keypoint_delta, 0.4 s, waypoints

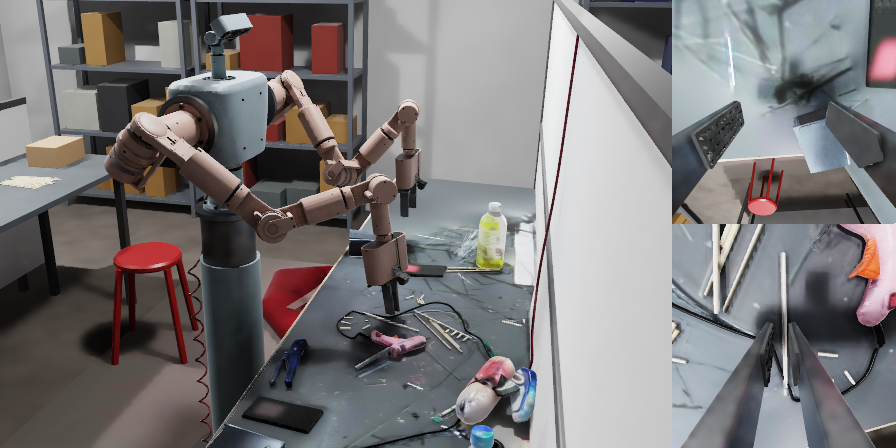R 145 819 1612, 14 99 -10, -60 0 -80, 14. L 235 729 2143, 3 100 0, -36 1 -93, 82. Camera 861, 0 34 94, 100 0 0

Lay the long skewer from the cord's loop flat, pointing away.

R504502495503500504499500496 L500500500
